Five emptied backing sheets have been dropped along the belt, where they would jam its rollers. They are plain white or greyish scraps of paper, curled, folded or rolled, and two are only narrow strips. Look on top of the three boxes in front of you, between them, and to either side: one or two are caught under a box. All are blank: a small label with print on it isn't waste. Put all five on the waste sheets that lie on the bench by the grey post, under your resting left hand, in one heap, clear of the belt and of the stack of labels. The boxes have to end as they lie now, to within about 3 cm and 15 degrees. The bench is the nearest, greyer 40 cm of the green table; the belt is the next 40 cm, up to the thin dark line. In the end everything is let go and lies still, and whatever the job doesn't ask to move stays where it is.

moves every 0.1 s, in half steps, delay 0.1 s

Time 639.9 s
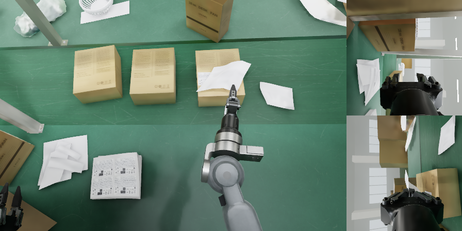C567 R534667343520522596495598479003e543665185 L363674268486512598499401512049e357599133

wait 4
R493486493
R487470482
R447464480503486500498
R413470481506474500498e496494477
R382484485506462500498e495494480
R367492490505456503498
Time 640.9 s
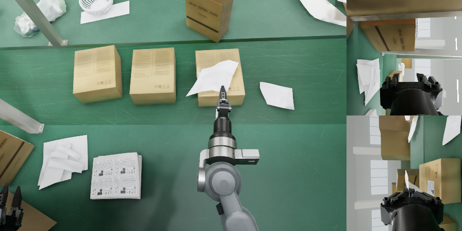C567 R521661340507520598498598480003e545663182 L363674268486512598499401512049e357599133

R363500488504454502498
R365504484504452499498
R364508480504448499498
R370510477503448497498e519498531
R371516470500446494498e516502539
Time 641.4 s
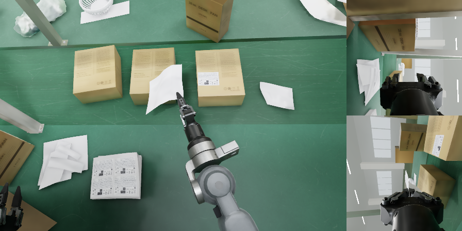C567 R485661335464516592505599485003e550661184 L363674268486512598499401512049e357599133

R373516469499446496498
R374518467500444494498
R375520465500444494498
R376522463499446493498
R375522462499446493498
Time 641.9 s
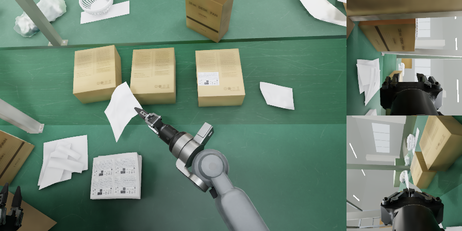C567 R452666324424519563516598490003e553662199 L363674268486512598499401512049e357599133

R373520460497450494498
R376522460497454494498e482506609
R374520455499460496498e478502605
R375522453497464494498
R371524446496468496498
